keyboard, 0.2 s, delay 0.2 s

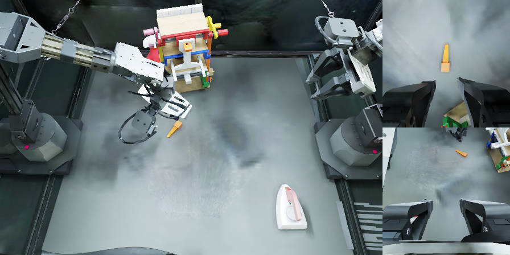R 267 494 418, -60 80 1, 3 1 100, 37. L -65 700 497, 6 98 18, -84 -5 53, 30. Camera 810, -1 84 54, 100 1 0

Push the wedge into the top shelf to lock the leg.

L> d1 f12 w1
